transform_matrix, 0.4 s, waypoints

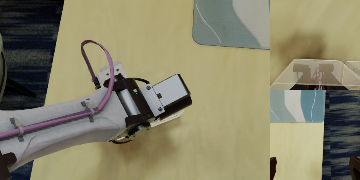R 279 -358 305, 48 -1 -88, 0 -100 1, 90. L 228 21 23, 26 10 -96, 48 -88 3, 17. Camera 60 -12 789, 27 2 -96, 6 -100 0
right matrix: 0.875 0.000 0.484 0.279 0.003 -1.000 -0.006 -0.358 0.484 0.006 -0.875 0.305; gripper: 0.090
left matrix: 0.840 0.477 0.260 0.228 0.467 -0.878 0.105 0.021 0.278 0.033 -0.960 0.023; gripper: 0.017

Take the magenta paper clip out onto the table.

right matrix: 0.875 0.000 0.484 0.279 0.004 -1.000 -0.006 -0.358 0.484 0.007 -0.875 0.305
left matrix: 0.845 0.470 0.254 0.228 0.462 -0.882 0.095 0.020 0.269 0.037 -0.963 0.024; gripper: 0.012
